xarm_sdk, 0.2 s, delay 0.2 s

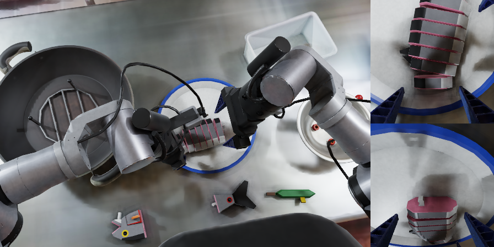R 379 -127 49, -1 31 -95, -100 -4 -1, 91. L 359 -3 45, 14 -38 -92, -94 -33 -1, 78. Camera 155 11 838, 30 -5 -95, -17 -99 0
right.set_servo_cartesian([378.8, -127.4, 48.6, -179.7, 17.8, -87.7])
right.set_gripper_position(745)
left.set_servo_cartesian([358.6, -2.7, 44.5, -179.5, -23.7, -71.0])
left.set_gripper_position(637)

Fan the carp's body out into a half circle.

right.set_servo_cartesian([378.1, -122.9, 36.8, -179.8, 18.0, -87.7])
right.set_gripper_position(754)
left.set_servo_cartesian([358.9, -7.4, 35.8, -179.5, -23.7, -71.2])
left.set_gripper_position(645)
